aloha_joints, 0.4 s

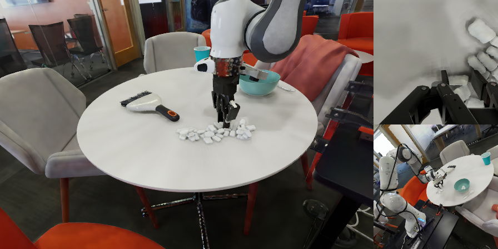R joints 4 44 9 -126 -30 167 -24, 485 162 14, 0 0 -100, -88 47 0, 36. Camera 184 625 371, 60 -58 -55, -73 -68 -7
[0.073, 0.768, 0.156, -2.195, -0.521, 2.922, -0.410, 0.41]

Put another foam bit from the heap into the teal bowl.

[0.074, 0.778, 0.154, -2.186, -0.521, 2.923, -0.421, 0.41]
